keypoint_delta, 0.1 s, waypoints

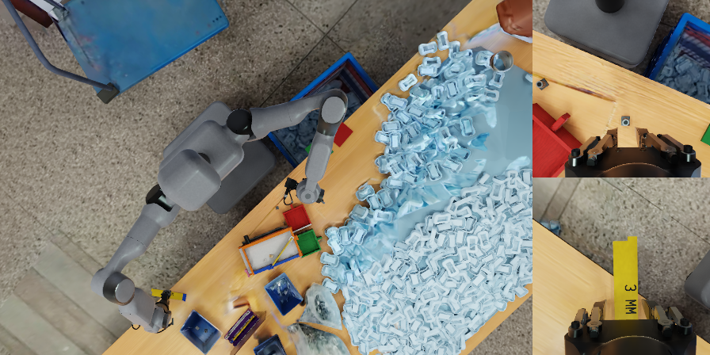R -444 1996 -629, 0 100 0, 16 0 99, 48. L 173 1954 -115, 0 100 0, 37 0 93, 22. Camera 2011, 1 100 -4, 100 -1 0

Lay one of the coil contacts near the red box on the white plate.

R500500500499500497500500506 L498538501504500504500500496
